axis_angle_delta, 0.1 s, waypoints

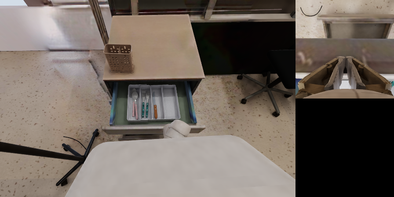R 368 -114 624, 27 -2 -96, 5 100 -1, 0. Camera 171 29 1454, 46 -3 -89, -6 -100 0

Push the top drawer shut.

position: 2.4 0.2 0.2; rotation: 0.42 -0.78 0.47 0.7
